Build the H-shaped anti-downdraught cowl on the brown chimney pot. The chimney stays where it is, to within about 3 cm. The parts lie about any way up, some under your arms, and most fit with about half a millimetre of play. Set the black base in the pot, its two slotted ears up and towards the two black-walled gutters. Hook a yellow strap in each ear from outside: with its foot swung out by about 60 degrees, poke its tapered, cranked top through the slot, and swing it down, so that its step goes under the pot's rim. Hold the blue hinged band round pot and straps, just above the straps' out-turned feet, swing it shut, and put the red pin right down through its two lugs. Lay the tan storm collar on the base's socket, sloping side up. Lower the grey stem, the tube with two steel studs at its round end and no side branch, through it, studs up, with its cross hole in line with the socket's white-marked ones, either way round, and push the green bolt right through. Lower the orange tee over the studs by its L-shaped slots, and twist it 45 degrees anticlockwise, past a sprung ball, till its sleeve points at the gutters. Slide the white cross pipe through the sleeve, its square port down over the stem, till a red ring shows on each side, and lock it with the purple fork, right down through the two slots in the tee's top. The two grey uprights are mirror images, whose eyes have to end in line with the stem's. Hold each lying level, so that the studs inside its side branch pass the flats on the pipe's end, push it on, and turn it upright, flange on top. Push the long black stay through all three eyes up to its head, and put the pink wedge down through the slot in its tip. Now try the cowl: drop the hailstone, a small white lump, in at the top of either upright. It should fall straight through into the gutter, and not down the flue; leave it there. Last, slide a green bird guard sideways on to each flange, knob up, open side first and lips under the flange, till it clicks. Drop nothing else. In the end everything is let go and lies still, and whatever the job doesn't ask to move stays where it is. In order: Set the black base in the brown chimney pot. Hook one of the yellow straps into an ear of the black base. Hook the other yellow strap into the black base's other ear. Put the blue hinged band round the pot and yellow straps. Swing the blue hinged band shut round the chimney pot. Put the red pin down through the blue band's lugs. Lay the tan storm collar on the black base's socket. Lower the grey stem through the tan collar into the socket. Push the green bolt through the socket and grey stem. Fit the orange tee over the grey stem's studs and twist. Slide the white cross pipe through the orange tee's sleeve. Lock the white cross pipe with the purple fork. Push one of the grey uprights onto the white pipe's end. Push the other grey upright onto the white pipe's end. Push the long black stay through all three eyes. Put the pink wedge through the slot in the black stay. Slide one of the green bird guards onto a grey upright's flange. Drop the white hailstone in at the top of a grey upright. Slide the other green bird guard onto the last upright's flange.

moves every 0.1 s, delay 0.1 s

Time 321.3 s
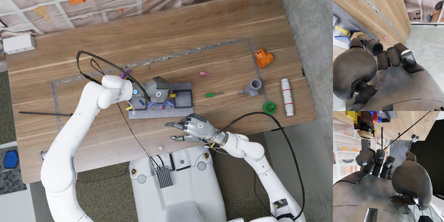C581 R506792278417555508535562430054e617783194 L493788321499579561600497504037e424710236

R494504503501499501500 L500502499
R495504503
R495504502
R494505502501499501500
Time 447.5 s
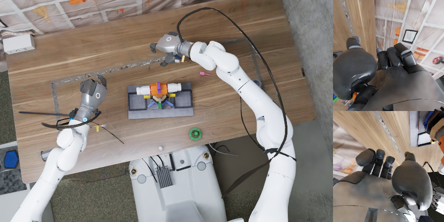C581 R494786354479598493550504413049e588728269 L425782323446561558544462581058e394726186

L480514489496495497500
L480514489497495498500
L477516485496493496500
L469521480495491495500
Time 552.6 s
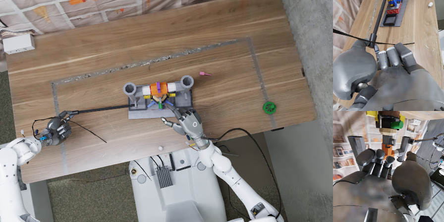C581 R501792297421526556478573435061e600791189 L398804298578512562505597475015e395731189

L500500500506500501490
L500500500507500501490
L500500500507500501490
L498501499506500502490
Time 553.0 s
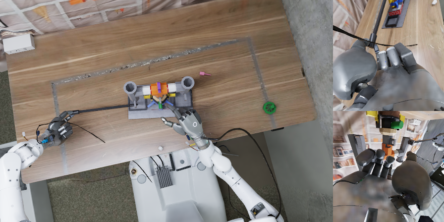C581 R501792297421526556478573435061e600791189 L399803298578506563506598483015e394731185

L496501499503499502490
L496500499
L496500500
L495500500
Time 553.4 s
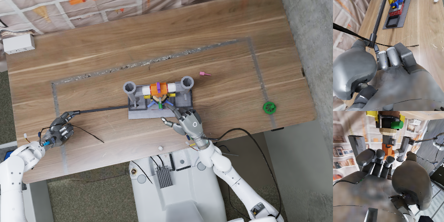C581 R501792297421526556478573435061e600791189 L400804298578504563505599487015e394730182

L495500500
L494500500
L494500500
L494500500
L494500500
L494500500
L494500500
L495500500
L497500500
hold
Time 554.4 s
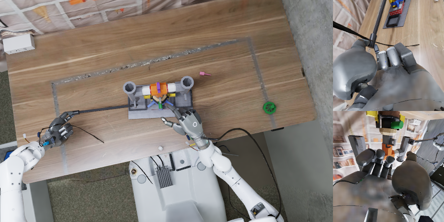C581 R501792297421526556478573435061e600791189 L399803298577505563504599487015e394730182

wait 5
L503499500
L505498499501499500490
L506499498
L507500498
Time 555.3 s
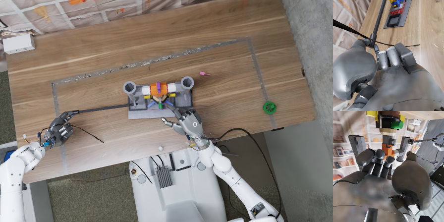C581 R501792297421526556478573435061e600791189 L399803298576505564504599488015e394730181

L508499498500499501490
L507498498
L508499498
L509500500
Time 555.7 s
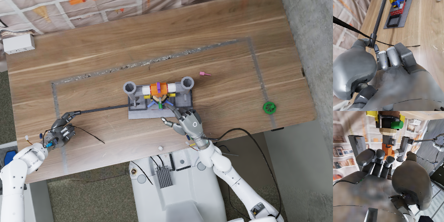C581 R501792297421526556478573435061e600791189 L401802297575505565503599488015e394728178

L508499501501500500490
L507500501
L508501501
L508501502
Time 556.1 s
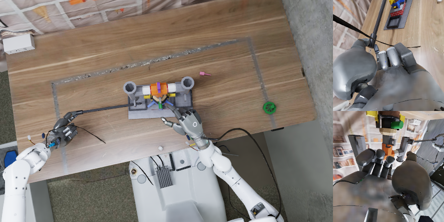C581 R501792297421526556478573435061e600791189 L404802298575505566503599489015e394728177

L508500502
L508500502500501500490
L509500502e501508501
L509500502e501508500
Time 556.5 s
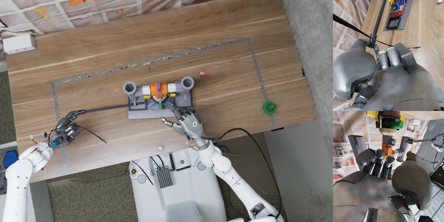C581 R501792297421526556478573435061e600791189 L406802298576506565502599489015e394728177

L509499502
L508499502
L509500502
L510500502
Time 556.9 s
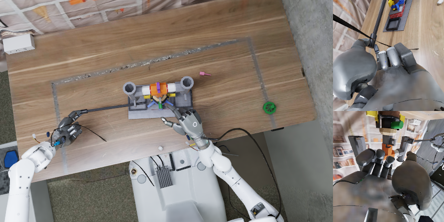C581 R501792297421526556478573435061e600791189 L408802299576506565502599489015e394730177

L509500501
L509500501
L509500501
L508499501
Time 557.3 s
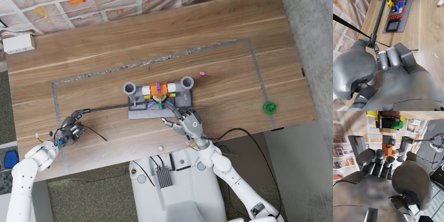C581 R501792297421526556478573435061e600791189 L411802299576505565502599489015e394730177

L508499501
L508500501
L508500500
L508500500e501507499
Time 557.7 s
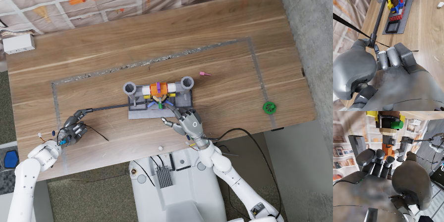C581 R501792297421526556478573435061e600791189 L414802300576505565502599489015e394730176

L508500501e501508499
L509499502
L508499501
L509499501
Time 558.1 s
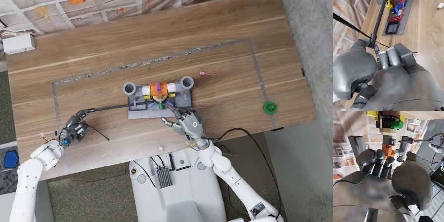C581 R501792297421526556478573435061e600791189 L416802300576506565502599489015e394732176

L509500501
L509500501
L509500501
L509500501
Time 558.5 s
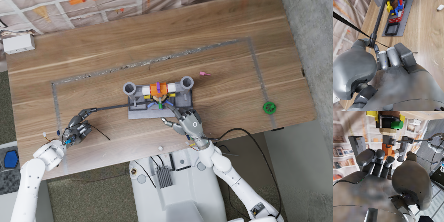C581 R501792297421526556478573435061e600791189 L419802300576506565502599489015e394732176

L506500501e501508500
L504500501e501507500
L502499500
hold
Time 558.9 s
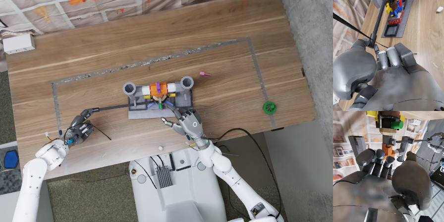C581 R501792297421526556478573435061e600791189 L421802300576505565502599489015e394734176

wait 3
L503501501
L506501502499500499490
L509501502
L509500502
L508500501
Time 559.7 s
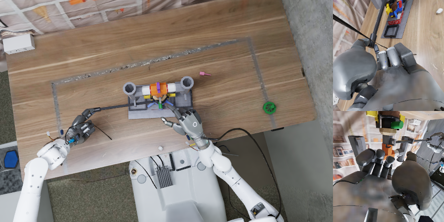C581 R501792297421526556478573435061e600791189 L422802301576506565503599488015e395734176

L509500501
L510501501e502511499
L510501501e503513499
L506499501
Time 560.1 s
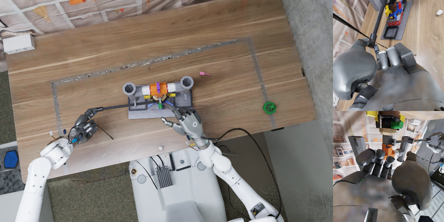C581 R501792297421526556478573435061e600791189 L426802301576506565503599488015e395736176

L505499501
L507499501
L508500501
L508500501e503511499
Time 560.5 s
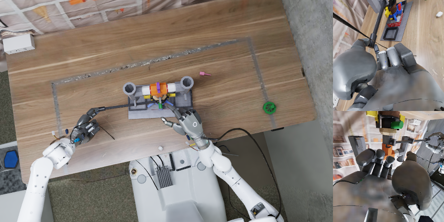C581 R501792297421526556478573435061e600791189 L427802302576506565503599488015e395738176

L509500501e503514499
L507499501
L506499501
L508499501
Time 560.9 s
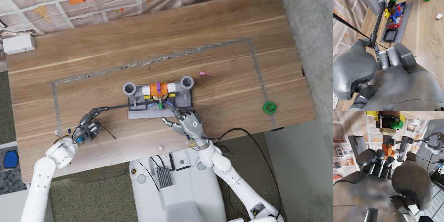C581 R501792297421526556478573435061e600791189 L430802302576505565503599488015e396741175

L508500501
L508499502e504513500
L509500502e505515500
L508499501
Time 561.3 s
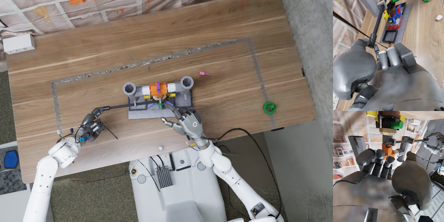C581 R501792297421526556478573435061e600791189 L433802302576506565503599488015e397743175

L506499501
L507499501
L508499501
L508499501e503510501
